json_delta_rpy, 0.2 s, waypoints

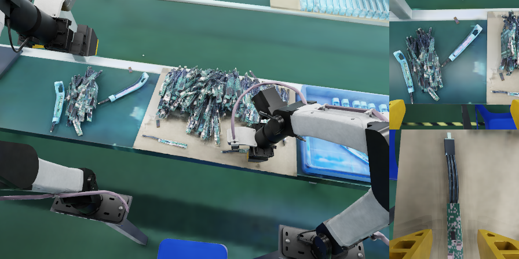R 245 -109 27, 8 27 -96, 98 17 13, 39. L 275 363 329, 51 3 -86, 1 -100 -3, 94. Camera -122 -5 718, 50 10 -86, 18 -98 0

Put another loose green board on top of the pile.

{"right": {"position": {"x": -2.0, "y": -0.4, "z": -12.0}, "rotation": {"roll": -0.5, "pitch": 0.4, "yaw": 0.0}, "grip": 0.42}, "left": {"position": {"x": 0.0, "y": 0.0, "z": 0.1}}}
